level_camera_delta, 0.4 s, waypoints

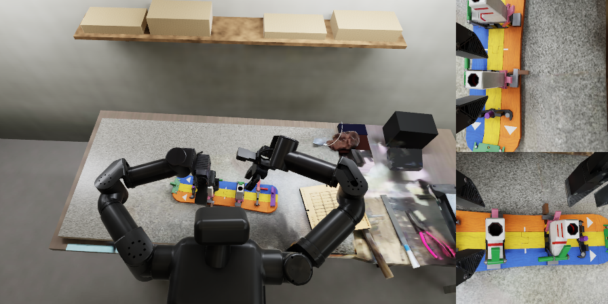R 88 1165 557, -35 93 -8, 13 13 98, 56. L -90 1162 529, 2 99 11, -100 1 9, 50. Camera 1344, 0 85 53, 100 0 0

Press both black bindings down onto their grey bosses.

R500500500500500500501 L497535537494502502501
